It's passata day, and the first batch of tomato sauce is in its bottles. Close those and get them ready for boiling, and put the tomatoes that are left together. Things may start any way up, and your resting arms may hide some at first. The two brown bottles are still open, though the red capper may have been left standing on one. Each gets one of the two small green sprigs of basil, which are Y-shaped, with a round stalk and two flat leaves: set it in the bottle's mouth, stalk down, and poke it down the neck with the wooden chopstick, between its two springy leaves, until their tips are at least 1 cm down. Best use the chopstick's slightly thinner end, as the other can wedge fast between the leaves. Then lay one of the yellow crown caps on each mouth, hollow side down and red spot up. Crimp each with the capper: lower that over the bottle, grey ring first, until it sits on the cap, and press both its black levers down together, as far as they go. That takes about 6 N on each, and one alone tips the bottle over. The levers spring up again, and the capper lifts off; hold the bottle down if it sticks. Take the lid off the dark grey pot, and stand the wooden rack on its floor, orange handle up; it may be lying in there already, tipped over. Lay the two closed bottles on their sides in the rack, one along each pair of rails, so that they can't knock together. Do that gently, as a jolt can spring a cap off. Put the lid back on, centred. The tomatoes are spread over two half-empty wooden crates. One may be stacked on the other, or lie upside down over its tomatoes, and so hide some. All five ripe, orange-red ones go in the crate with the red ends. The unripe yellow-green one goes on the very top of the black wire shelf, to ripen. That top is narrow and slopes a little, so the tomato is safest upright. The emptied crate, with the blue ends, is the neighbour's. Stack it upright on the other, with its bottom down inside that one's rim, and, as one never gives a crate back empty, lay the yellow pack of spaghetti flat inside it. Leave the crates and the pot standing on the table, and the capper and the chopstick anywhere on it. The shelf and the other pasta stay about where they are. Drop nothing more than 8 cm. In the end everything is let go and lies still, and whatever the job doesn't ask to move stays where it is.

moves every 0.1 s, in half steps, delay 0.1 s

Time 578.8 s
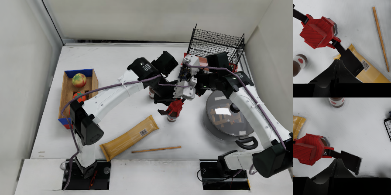C561 R541680359441568544561502579000 L522680342559581493479507403000

R500504497 L493506493494502501500
R500504497 L495504494
R500504497 L495504494
L495504494
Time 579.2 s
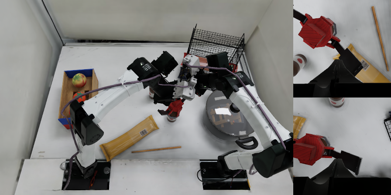C561 R541680359441568544561502579000 L522680342558581492478506403000

R500504497 L495506494
R501504498 L495506494
R501504498 L495504494
R500504497 L495504494
L495504494
L495506494
R501504498 L495504494
R503512500 L493514493
R506522502 L491522491
R506520502 L488534489
R503508507 L487532491
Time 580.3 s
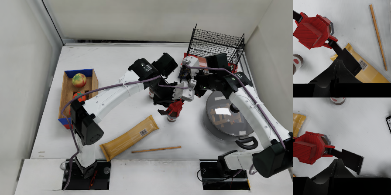C561 R542682358441569542561503579000 L521683341556582490478503403000

R504508515506500502500 L485522490503500495500
R506520519506500502500 L485512490506500492500
R516528523506500502500 L485508490507500490500
R519526528506500502500 L481508489506500492500
